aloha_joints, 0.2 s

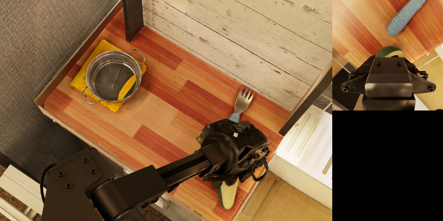R joints -19 16 27 -2 52 -69, 265 -98 41, -8 -1 -100, 77 -63 -6, 35. Camera 86 -103 768, 28 20 -94, 58 -81 0
[-0.330, 0.278, 0.479, -0.029, 0.912, -1.210, 0.68]

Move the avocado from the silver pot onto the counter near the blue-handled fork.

[-0.331, 0.292, 0.481, -0.029, 0.917, -1.222, 0.54]
